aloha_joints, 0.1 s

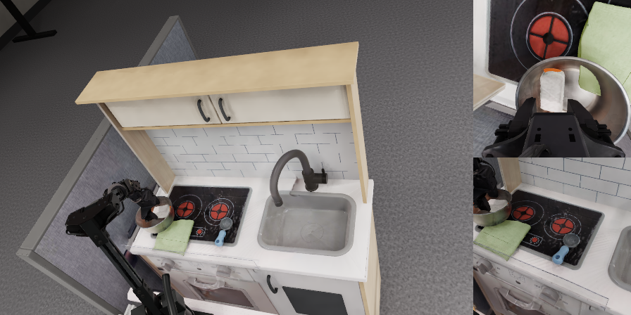R joints 36 18 18 -2 42 110, 293 204 112, 17 7 -98, -94 -27 -18, 40. Camera -185 -508 952, 57 42 -70, 28 -91 -31
[0.626, 0.312, 0.321, -0.031, 0.740, 1.926, 0.79]

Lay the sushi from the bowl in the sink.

[0.618, 0.336, 0.330, -0.031, 0.716, 1.927, 0.76]
